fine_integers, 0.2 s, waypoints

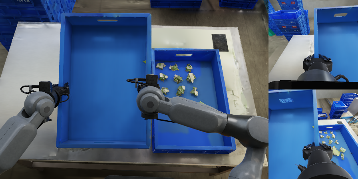R 602 2 293, 61 1 -79, 1 -100 -1, 14. L 594 380 292, 71 0 -71, 1 -100 0, 17. Camera 110 47 1243, 44 1 -90, 3 -100 0
60234,237,29319,-29587,-26,-10099,1361,59440,38015,29244,-29039,-108,-11986,1696

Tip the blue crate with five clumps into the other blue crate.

60816,2287,26706,-29984,-370,-9242,0,59642,40502,26970,-29338,-319,-10921,0
